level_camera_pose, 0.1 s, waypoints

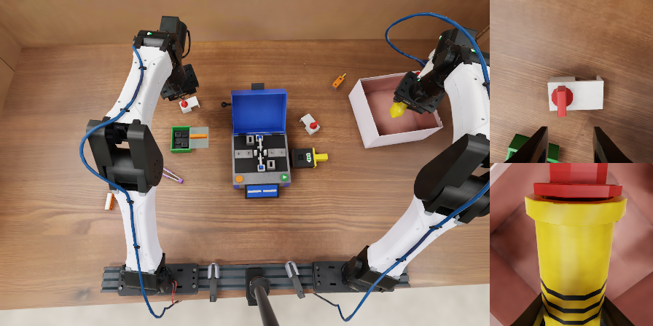R 437 665 392, 9 97 24, 84 6 -54, 34. L -178 697 435, -4 99 17, 93 -2 37, 31. Camera 787, 0 95 31, 100 0 0
R609666348509597524584506446034 L456674359496599517593498537031

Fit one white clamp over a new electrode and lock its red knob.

R610665349508596525582508443022 L456675359496599516593497537030
